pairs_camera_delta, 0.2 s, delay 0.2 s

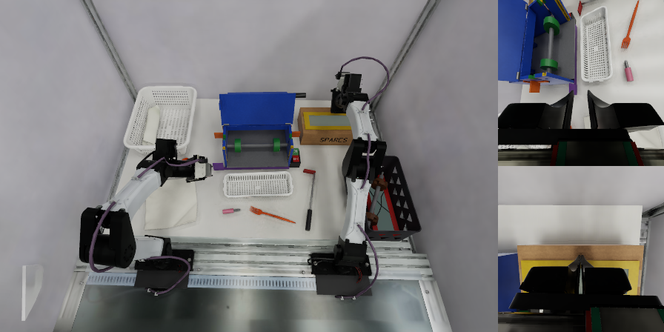R 375 -252 1143, 1 -26 97, 100 0 -1, 0. L -142 18 946, 85 4 53, 2 99 -11, 26. Camera 960, 0 -51 -86

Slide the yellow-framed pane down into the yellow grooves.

R: position x=-4 y=+55 z=-12 rotation rx=-9.9 ry=-0.7 rz=-0.1 | L: position x=+0 y=+0 z=+0 rotation rx=+0.1 ry=+0.0 rz=+0.0 grip=-1
